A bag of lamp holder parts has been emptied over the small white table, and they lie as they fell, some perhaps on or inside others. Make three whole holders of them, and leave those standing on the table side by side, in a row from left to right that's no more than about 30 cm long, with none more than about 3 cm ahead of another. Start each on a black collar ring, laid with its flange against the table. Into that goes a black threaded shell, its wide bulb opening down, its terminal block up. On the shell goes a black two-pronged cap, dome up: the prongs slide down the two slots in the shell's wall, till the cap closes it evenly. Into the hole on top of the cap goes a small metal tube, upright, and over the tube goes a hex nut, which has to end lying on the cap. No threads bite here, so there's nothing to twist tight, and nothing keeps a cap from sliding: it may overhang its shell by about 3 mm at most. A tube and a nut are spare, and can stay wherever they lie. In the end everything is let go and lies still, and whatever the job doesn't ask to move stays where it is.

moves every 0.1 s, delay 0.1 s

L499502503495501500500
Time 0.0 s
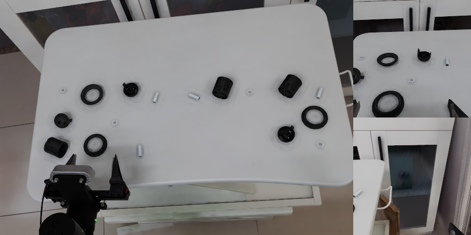C564 R581688313508512599600502492087 L433692320506517598600499495088

L498504506490502500500
L497504509485502501500
L495504511483501501500
L493507511481500502491
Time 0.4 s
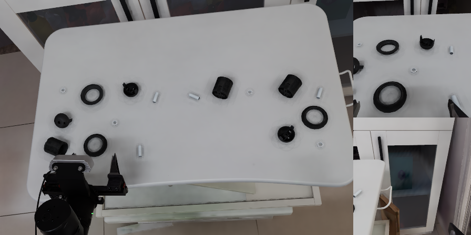C564 R581688313508512599600502492087 L431696322505534594600499495088

L492510509480500502491
L493510508480501501485
L493511508480501501490
L494511508480501501486
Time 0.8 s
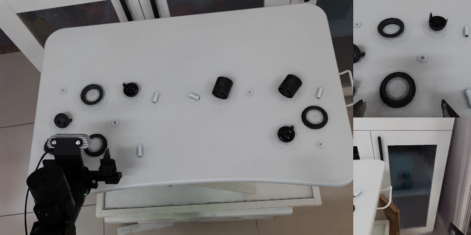C564 R581688313508512599600502492087 L428699326503557582600500496073

L495510507480500501490
L496506503487500501494
L496506501488500501500
L497507501487500501500
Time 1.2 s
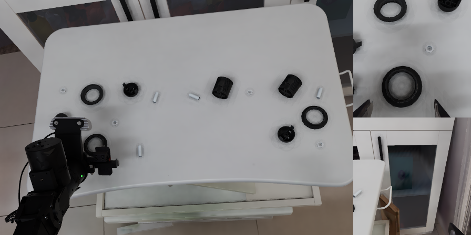C564 R581688313508512599600502492087 L426703329503575566600500496061

L497506502487500501500
L498505503489500501500
L499504504490500500500
L499502506491500500500
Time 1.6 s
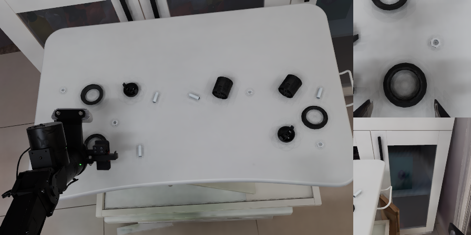C564 R581688313508512599600502492087 L425704330501583556600501496061

L500501504493500500500
L500501501496500501500
hold
hold
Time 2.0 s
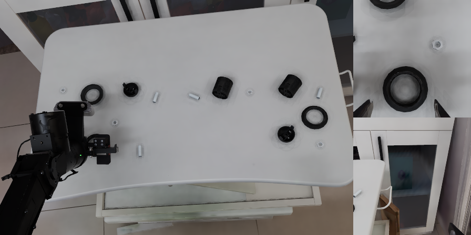C564 R581688313508512599600502492087 L425705332501587550600501496061

hold
hold
hold
L500502502500500500494
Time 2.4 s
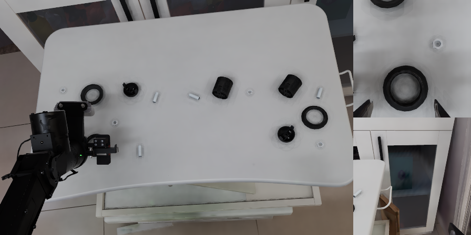C564 R581688313508512599600502492087 L425705332501587549600501496061

L500504504501500500494
L500505505
L501506505
L501508503
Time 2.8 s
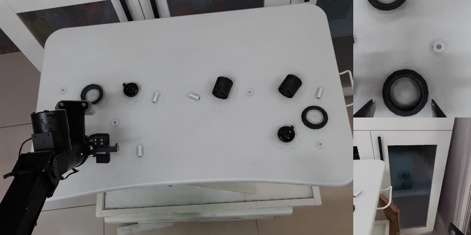C564 R581688313508512599600502492087 L425707333501587550600502496056

L500508502
L500508502
L500508502
L500507502
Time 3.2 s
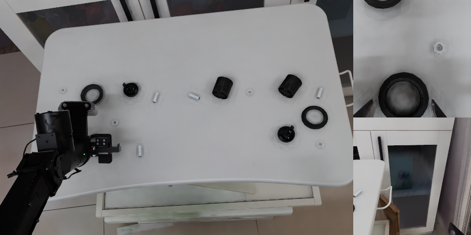C564 R581688313508512599600502492087 L425709334501587550600502496056

L500506501
L500505501500500499500
L500504500
L500503499
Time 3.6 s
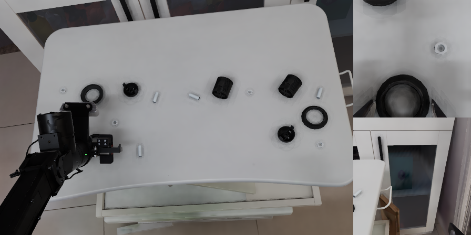C564 R581688313508512599600502492087 L425711334501587550600502496056

L501502500
L501502500
L501501500500500500493
L501501499500500500493
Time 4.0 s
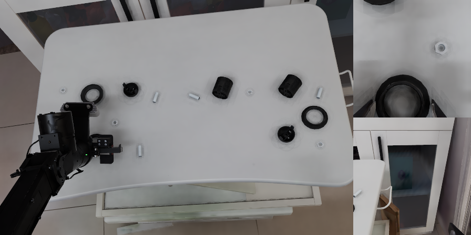C564 R581688313508512599600502492087 L425711334501587550600502496054

L500501499500500500460
L500500500500500500460
L500500500500500500460
L500500500500500500460
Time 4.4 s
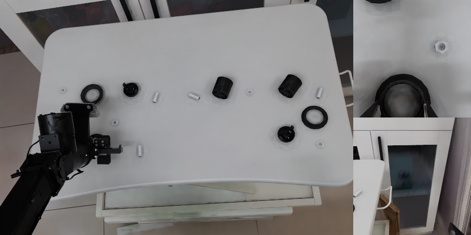C564 R581688313508512599600502492087 L425711334501587549600502495043

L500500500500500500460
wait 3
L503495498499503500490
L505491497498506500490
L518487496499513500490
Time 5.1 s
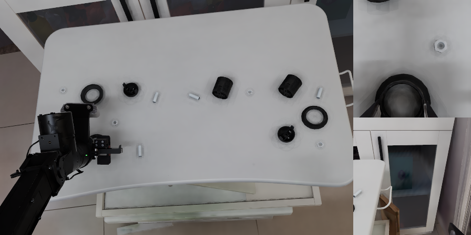C564 R581688313508512599600502492087 L426711334502587549600501494043

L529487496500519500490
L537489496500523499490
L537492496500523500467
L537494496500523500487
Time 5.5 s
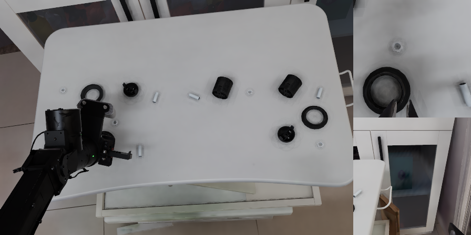C564 R581688313508512599600502492087 L438706332515587547595501469000

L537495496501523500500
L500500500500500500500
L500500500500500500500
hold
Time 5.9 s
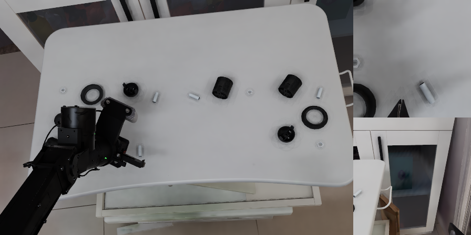C564 R581688313508512599600502492087 L444706331521587545590501456000

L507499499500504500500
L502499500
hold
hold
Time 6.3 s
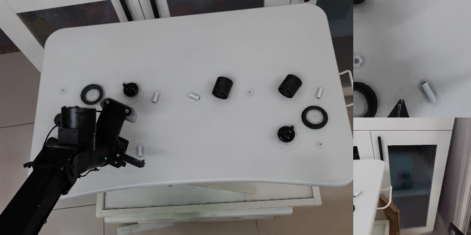C564 R581688313508512599600502492087 L444706331521587545590501455000

L494499500497496501500
L488500498494492501500
L482499499491488502514
L478498500490486502513
L479498501491485502534
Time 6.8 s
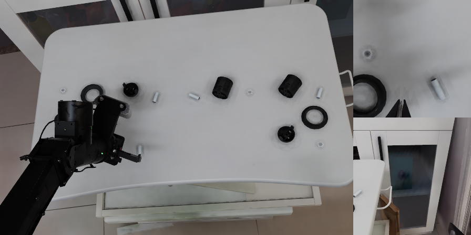C564 R581688313508512599600502492087 L439705332515591539594500465012

L482499501491486502525
L488500500494490502514
L489500499494491501522
L490500499494491501521
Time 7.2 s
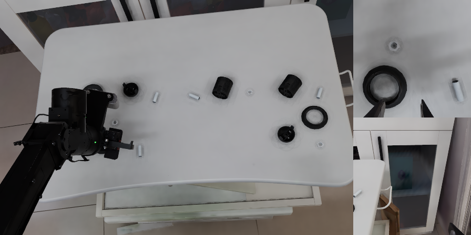C564 R581688313508512599600502492087 L435704333508594534597500477041

L490500500494491502512
L493500499496493501500
L493501501496493501500
L493501503496492501500
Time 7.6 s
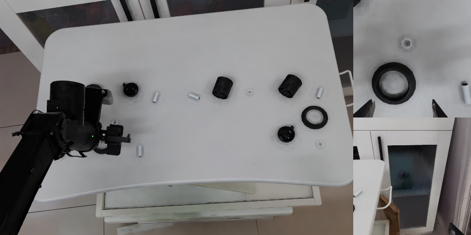C564 R581688313508512599600502492087 L433704333505596529599500486057

L493501503496491501500
L495501501497494501500
L497501499498497501500
L498501498
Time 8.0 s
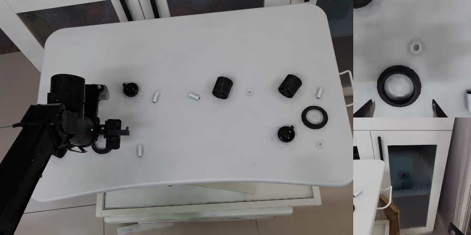C564 R581688313508512599600502492087 L431704335502597526600500493057

L498500498
L498500499
L498500499
hold
hold
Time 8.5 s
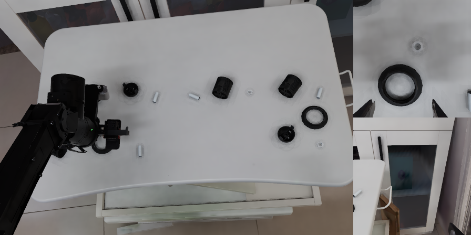C564 R581688313508512599600502492087 L431704335501597525600500493057

hold
L499503500
L498506501
L498507502
L498508501
L498509501
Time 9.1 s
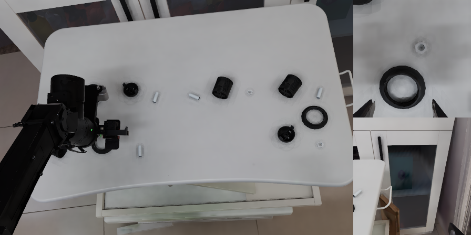C564 R581688313508512599600502492087 L430706335501597525600501495057

L499509501
L500507501
L500506501
L500508501
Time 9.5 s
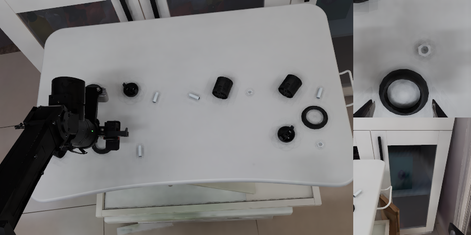C564 R581688313508512599600502492087 L430708335501597525600501495057

L501509500
L501507500
L501506500
L501505500
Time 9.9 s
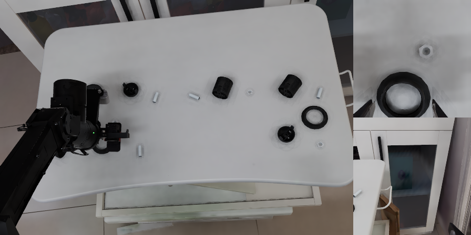C564 R581688313508512599600502492087 L429710335501597525600501495057

L501504499
L501503499
L501502499
L501502499
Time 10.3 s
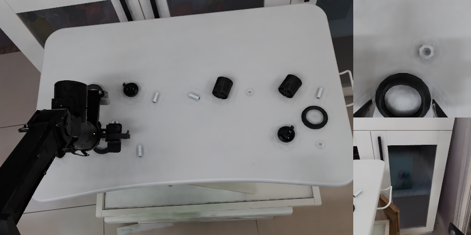C564 R581688313508512599600502492087 L429711335501597525600501495057

L501502500499500500492
L501501500499500500492
L500500500500500500460
L500500499500500500460
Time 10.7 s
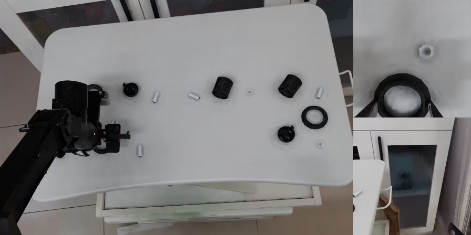C564 R581688313508512599600502492087 L429712335501597525600501495043

L500500500500500500460
L500500500500500500460
L500500500500500500460
hold
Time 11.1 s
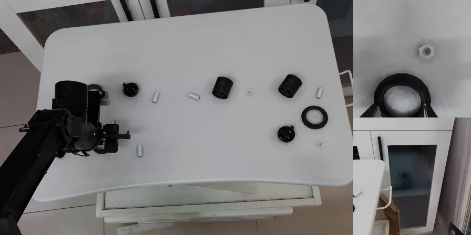C564 R581688313508512599600502492087 L429712335501597524600501495043

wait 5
L502495498499503500490
L504489496499506500490
L515486496499513500490
L526486497500520499490
L534490496500523499490
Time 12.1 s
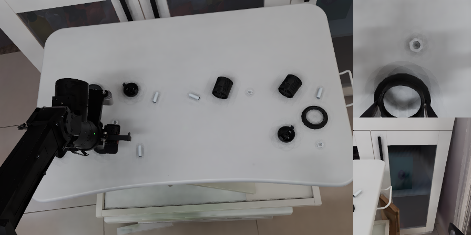C564 R581688313508512599600502492087 L432709334502597523599501485043

L534492495501523499490
L535495495501523499490
L534495496501523500490
L535496496500523500490
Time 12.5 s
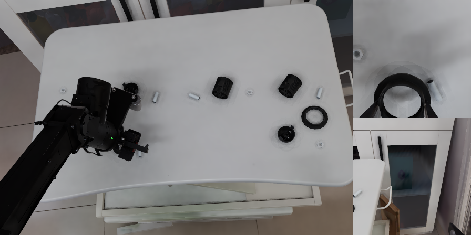C564 R581688313508512599600502492087 L446706331510597522589501454043

L534498496500522499490
L534500494500522499490
L535500494500523499490
L535499495500523500490
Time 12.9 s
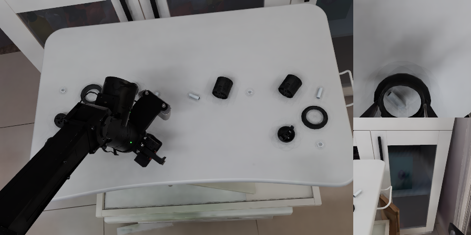C564 R581688313508512599600502492087 L457706330515597519575501434043

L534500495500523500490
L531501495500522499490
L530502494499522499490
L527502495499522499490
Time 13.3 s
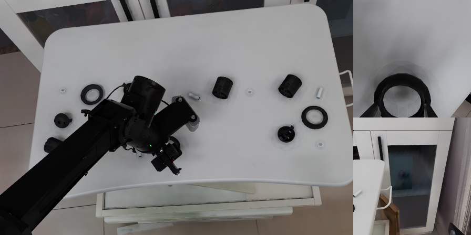C564 R581688313508512599600502492087 L470706327520597514551501414039

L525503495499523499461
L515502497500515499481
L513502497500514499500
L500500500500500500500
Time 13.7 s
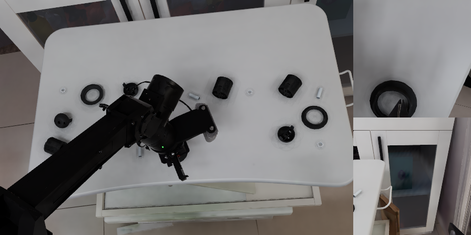C564 R581688313508512599600502492087 L476707326523597509533501406000

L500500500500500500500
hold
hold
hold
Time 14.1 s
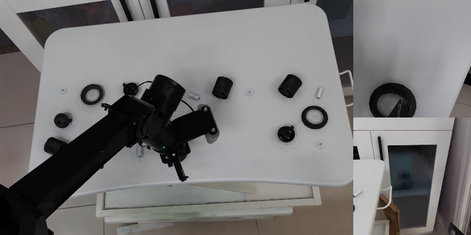C564 R581688313508512599600502492087 L476707326523597509531501405000

R497499503497499499500 L500500500500500500514
R495498505494497498500 L500499501500500500512
R489495511492496497500 L496499504500496500509
R484494516491495497500 L491499506500492500500
R479499521489495497500 L480499513500487500500
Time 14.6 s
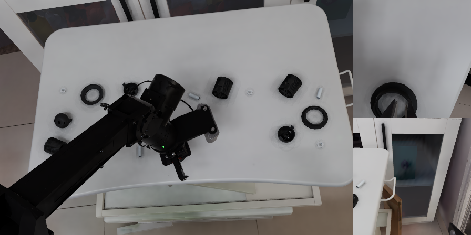C564 R577690317503526596600498498087 L475707327522597510534501406012

R476500523489495497500 L472499518500485499500
R478501520490496497500 L467499521500486500500
R482501517491496498500 L468498522500488500500
R485502514492497498500 L471498520500490499500
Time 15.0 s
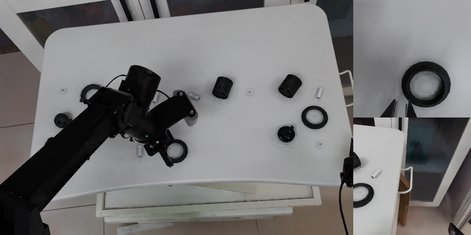C564 R570692324498541591600494505087 L465707334520597513549502413012

R485504512490496498493 L470500519499489499508
R484505511490496498493 L470499519499489499508
R486504510491496498500 L474499517499490499500
R486505510489496498494 L474499517499489499511
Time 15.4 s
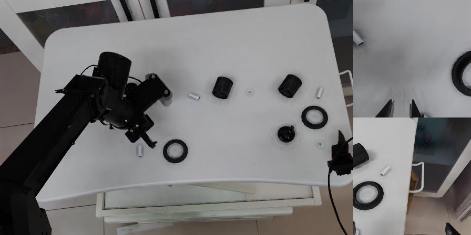C564 R564694329495552585599492511081 L453706342518597517562502422019

R485505511488495497494 L472499519499488499510
R489504507491496498500 L480500514500491499506
R489505506490495498494 L479500513500489499511
R488506508488495497495 L477500516500486499510
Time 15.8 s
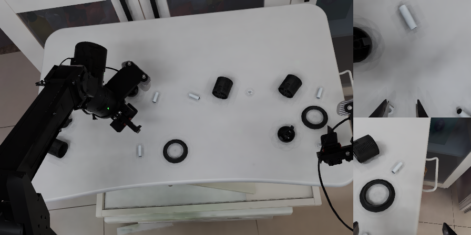C564 R560696333492563577598492517075 L444706349516597519572502430031

R486506509486494496492 L473499518500483499516
R488507507486493496494 L474499517499483500511
R489507506486493496492 L477499515499483500516
R490508505485493496495 L479500513499483500511
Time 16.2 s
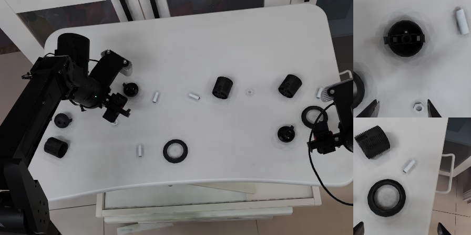C564 R555698337489576564596493526066 L435705356512597522584502445050

R492507504485493496494 L481501511500483499516
R493507502485493496500 L482500511500483499511
R494508501485493496500 L484500511500483500507
R495507500486494496500 L486499510500483500500
